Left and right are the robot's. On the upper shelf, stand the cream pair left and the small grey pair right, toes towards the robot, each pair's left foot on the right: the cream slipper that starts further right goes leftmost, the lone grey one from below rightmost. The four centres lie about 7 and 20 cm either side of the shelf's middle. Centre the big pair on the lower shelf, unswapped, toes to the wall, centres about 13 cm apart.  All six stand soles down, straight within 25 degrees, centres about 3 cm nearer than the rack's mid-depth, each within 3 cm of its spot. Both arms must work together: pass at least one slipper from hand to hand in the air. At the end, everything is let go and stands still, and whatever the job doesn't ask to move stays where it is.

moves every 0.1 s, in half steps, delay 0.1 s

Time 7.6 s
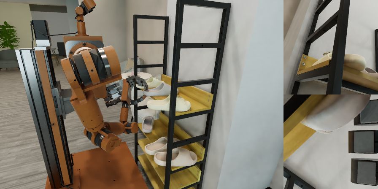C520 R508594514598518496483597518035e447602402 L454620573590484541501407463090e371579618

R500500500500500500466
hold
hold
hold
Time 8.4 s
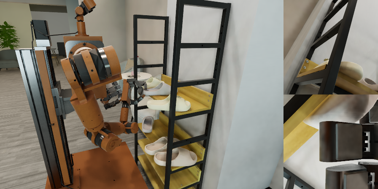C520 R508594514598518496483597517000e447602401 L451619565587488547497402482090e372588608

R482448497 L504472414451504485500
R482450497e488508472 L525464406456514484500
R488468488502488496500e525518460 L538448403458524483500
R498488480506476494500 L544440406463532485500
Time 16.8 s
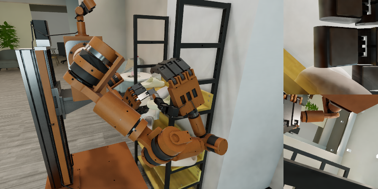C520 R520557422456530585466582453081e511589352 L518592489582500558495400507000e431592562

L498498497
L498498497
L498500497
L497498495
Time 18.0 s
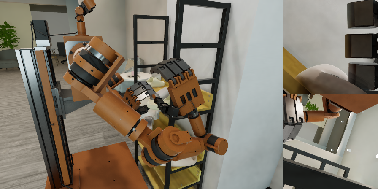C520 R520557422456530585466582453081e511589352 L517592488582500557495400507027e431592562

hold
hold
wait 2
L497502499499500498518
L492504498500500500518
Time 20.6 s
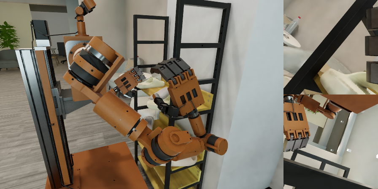C520 R520557422456530585466582453081e511589352 L488590543497549587513414549067e381606560

hold
hold
hold
L508524514
L516548530
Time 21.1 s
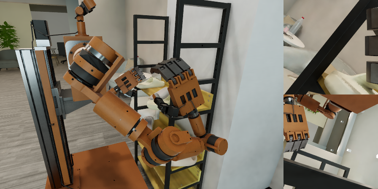C520 R520557422456530585466582453081e511589352 L488591544496550586514415550067e381606560

L509544523
L501526506
L484516493
L470506485
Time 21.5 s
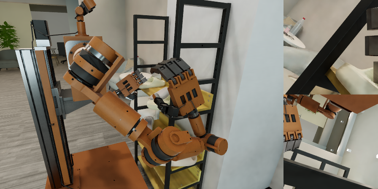C520 R520557422456530585466582453081e511589352 L488598548495549587512414549067e381606562

L464504482
L462502483
L472480489
L487456494
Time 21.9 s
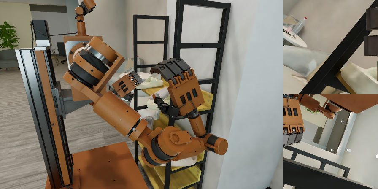C520 R520557422456530585466582453081e511589352 L481597544496550586513415550067e376605561

L463466485e462494488
L433486473e443490483
L455494492521496492510
L493496516542492484510
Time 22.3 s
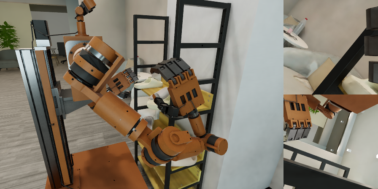C520 R520557422456530585466582453081e511589352 L472592541496545589511412545075e371605561

L503504524548494483500
L495510519548496483500
L494516517548496483500
L494516517548494483500
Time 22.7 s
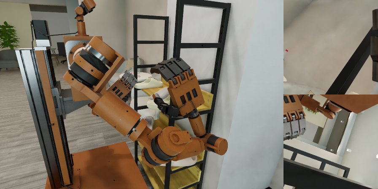C520 R520557422456530585466582453081e511589352 L472595546496512599499401512076e376605567

L497508511529496490500
L499500503507500496500
hold
hold
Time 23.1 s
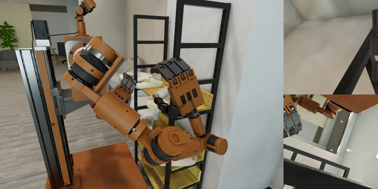C520 R520557422456530585466582453081e510590351 L471596547494499600494400499076e380605570

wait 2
R470512525507520496515 L536498513
R441524549515538491515 L572496527500502500500
R427530550517540490500 L585494533502502499500
R427530550517542490500 L587494532502504499500
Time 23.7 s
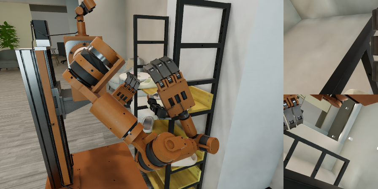C520 R512560428475525593462586467096e504593348 L480595551496499600494400499076e384605571

R427526546515542491500 L548496518502502499460
R423524543514542489500 L512498504502500499460
R424522541514540489500 L499500498500500500472
R423520539514542489500e406530498 L500500500498500501465
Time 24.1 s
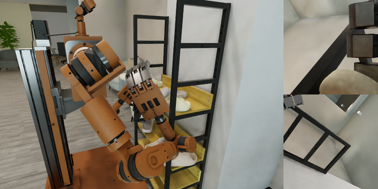C520 R497565438509513599463592491096e490598345 L489594554497498600492400498019e391605573

R452512521506524494500e436518501
R485506506
L498486492
L495470484
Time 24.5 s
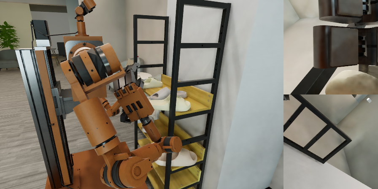C520 R489567442523508597465594500096e479602344 L489593554497499600493400499000e390605572

L493464481
L493466481
L494466482
L494466482
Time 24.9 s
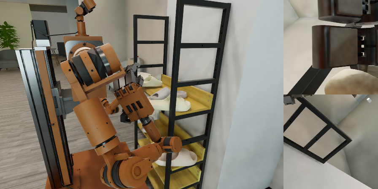C520 R489567442523508597465594500096e479602344 L488587549498499600493400499000e389605573

L497474483501510497500
L501484486500522493500e497494530
L501484483500532493500
L499480479499536491500
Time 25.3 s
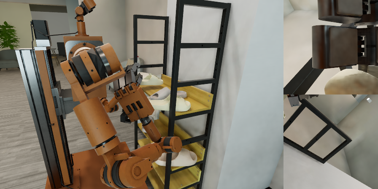C520 R489567442523508597465594500096e479602344 L488582546513500599490400502000e388603578

L499478479499538491500
L499478482500538493500
L496476481500538493500
L494474482500538493500
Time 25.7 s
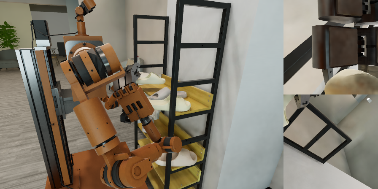C520 R489567442523508597465594500096e479602344 L488578541541500591486401506000e391599591

L493472484499538494500
L491470482499538494500
L490468480499538494500
L487464478499538494500
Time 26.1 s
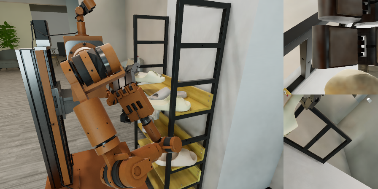C520 R489567442523508597465594500096e479602344 L487573537563500578485402512000e395594600

L486468473500538496500
L487476470500538500500
L488486468501538502500
L490494464502538503500
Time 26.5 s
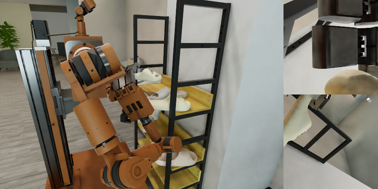C520 R489567442523508597465594500096e479602344 L485568531583500556488402517000e399587608

L488498461503538505500e515480517
L486498462501538506500e514482515
L485498463501538506500
L483494464501538506500
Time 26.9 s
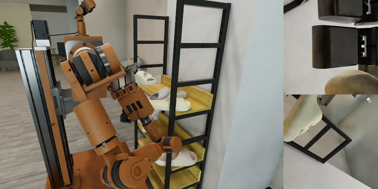C520 R489567442523508597465594500096e479602344 L482568522595504529498402518000e404583612

L481492465501538509500
L480490463499536510500
L480490466499536510500
L478492467500538512500
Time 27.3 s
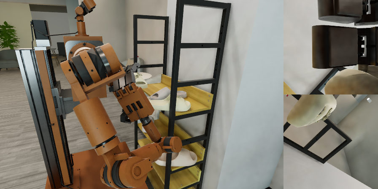C520 R489567442523508597465594500096e479602344 L478567514599512498512402516000e409578615

L487494482499520505500
L496496498
hold
hold
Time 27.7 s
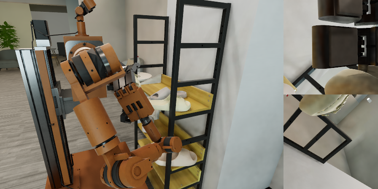C520 R489567442523508597465594500096e480602346 L476566511598514489515402515000e412576616

hold
R500504528507496496500 L501496502496504505500
R502508557511492491500 L503498505491508508500
R493500570506494494483 L503498505493504504500
R487492568502498499483
R489490548500500500481
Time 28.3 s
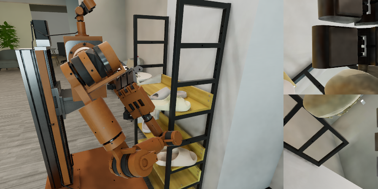C520 R489567453521503598468595504078e484604357 L477566512598517485519404518000e412577615

R494490529500500500477
R498492513500500500489
R499494505500500500483
R499498503500500500463
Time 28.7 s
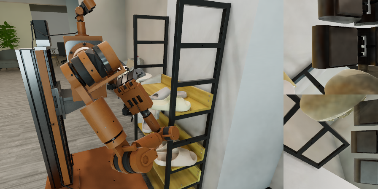C520 R488565459521503598468595504040e484605361 L477566512598517485519404518000e412577615

R499500503500500500460
R500500500
hold
hold
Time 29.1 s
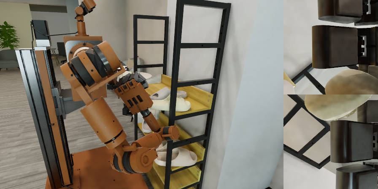C520 R488565459521503598468595504000e484605361 L477566512598517485519404518000e412577615

L500500500500500500517
L500500500500500500517
L499500503500500500520
L500500504500500500517
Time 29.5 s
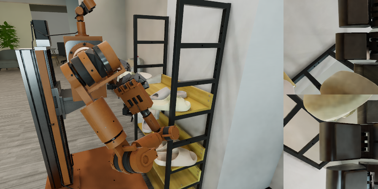C520 R488565459521504598468595503000e484605361 L476566512598516485519404518031e412577615

L497500514500500500523
L493500523500500500519
L487502549500500500522
L485502572500500500517
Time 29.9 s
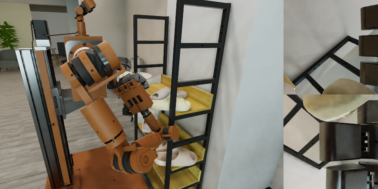C520 R488565459521504598468595503000e484605361 L475565516598516485519404519062e410575617

R509506532500518496500 L482500587500500500509
R518514561498536492500 L480500591
R518520569496540493500 L470514595
R515524568497538495500 L462528597
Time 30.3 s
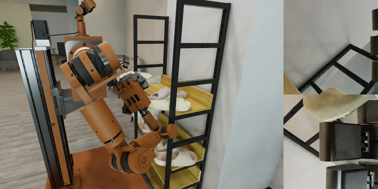C520 R491567467537503593473596508000e481606363 L471566534598516485519404519076e403569625

R517524571497538495500 L477518555
R517522576498540497500 L493506516e483500503
R514522575499542498500e446510546 Le490504499
R513520576499542498500e443508553
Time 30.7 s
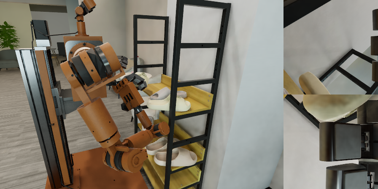C520 R495571482564502577480597515000e474608370 L467569544598516486518404519076e398566627

R510518575499540498500
R508516572501540497500
R508516568500540500500
R508518565498540501500
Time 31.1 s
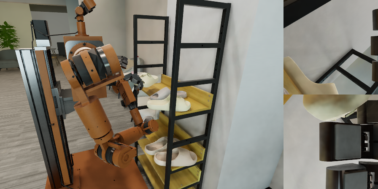C520 R497575498585500553487597520000e463608381 L467569544598516486518404519076e398566627

R509516558500540500500
R510516552498540501500
R510512548496540500500
R508510544496540500500
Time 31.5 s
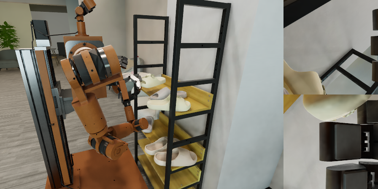C520 R500578509597500524494597522000e453606393 L467569544598516486519404519076e398566627

R506510541496540500500
R505510539494538501500
R512532528497520502500e512486539
R519556517e550496529
